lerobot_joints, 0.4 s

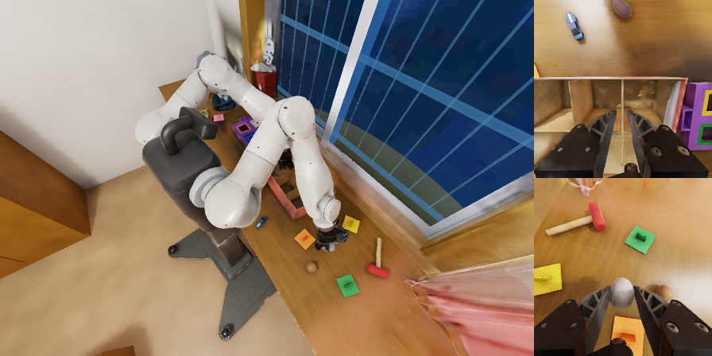R joints 31 -99 -128 -126 -106 12 8, 242 -449 88, 3 -41 -91, -100 -5 0, 35. L joints -28 -91 38 -88 -13 -30 -51, 368 -74 150, 0 0 -100, 28 96 0, 18. Camera -110 -435 913, 41 40 -82, 70 -71 0
{"right_j1.pos": 30.9, "right_j2.pos": -99.5, "right_j3.pos": -128.3, "right_j4.pos": -125.7, "right_j5.pos": -105.6, "right_j6.pos": 12.0, "right_j7.pos": 7.8, "right_grip.pos": 43, "left_j1.pos": -28.2, "left_j2.pos": -91.5, "left_j3.pos": 37.7, "left_j4.pos": -88.0, "left_j5.pos": -12.6, "left_j6.pos": -30.2, "left_j7.pos": -51.5, "left_grip.pos": 22}

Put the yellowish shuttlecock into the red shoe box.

{"right_j1.pos": 30.9, "right_j2.pos": -99.5, "right_j3.pos": -128.3, "right_j4.pos": -125.7, "right_j5.pos": -105.6, "right_j6.pos": 12.0, "right_j7.pos": 7.8, "right_grip.pos": 0, "left_j1.pos": -30.4, "left_j2.pos": -86.3, "left_j3.pos": 42.1, "left_j4.pos": -89.1, "left_j5.pos": -7.5, "left_j6.pos": -30.1, "left_j7.pos": -53.9, "left_grip.pos": 24}
